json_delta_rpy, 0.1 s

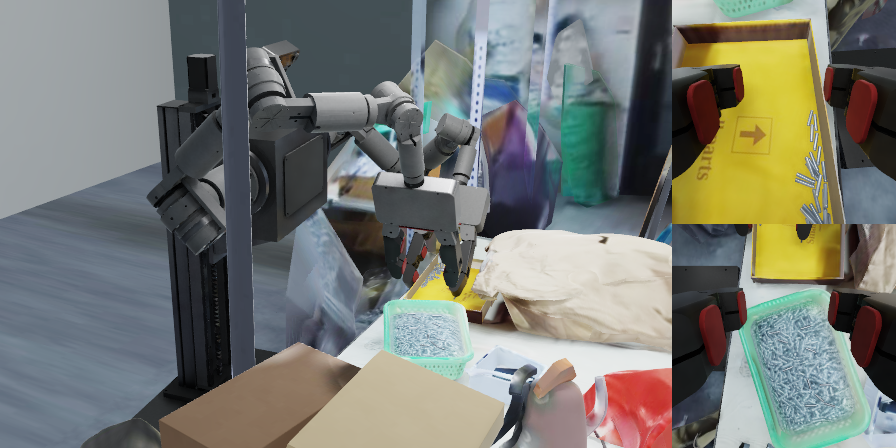R 492 -64 151, 0 45 -89, 100 -1 0, 106. L 465 130 34, -5 -70 -71, -99 11 -4, 106. Base. Head 0 30. Camera 893 -1705 884, -33 88 -34, 94 35 0

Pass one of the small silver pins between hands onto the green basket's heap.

{"left": {"position": {"x": -0.8, "y": -2.7, "z": 0.3}, "rotation": {"roll": -0.5, "pitch": 0.2, "yaw": -0.5}, "grip": 0.99}}
